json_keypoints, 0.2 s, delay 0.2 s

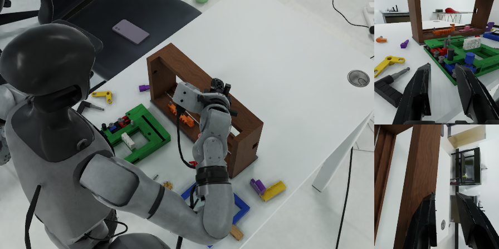R 348 -69 214, 68 59 -43, 50 6 87, 24. L 118 182 47, 84 -54 -1, -54 -84 0, 28. Camera -168 -475 1054, 40 38 -84, 69 -72 0
{"right": {"points": [266.2, -140.0, 265.4, 337.0, -70.1, 194.7, 358.9, -67.7, 232.7]}, "left": {"points": [16.7, 247.1, 47.5, 104.6, 161.9, 46.6, 130.6, 202.3, 46.5]}}

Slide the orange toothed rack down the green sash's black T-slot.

{"right": {"points": [266.1, -140.2, 265.1, 336.9, -70.4, 194.5, 358.8, -68.0, 232.6]}, "left": {"points": [53.1, 244.5, 99.6, 152.8, 176.6, 78.3, 171.3, 222.2, 76.6]}}
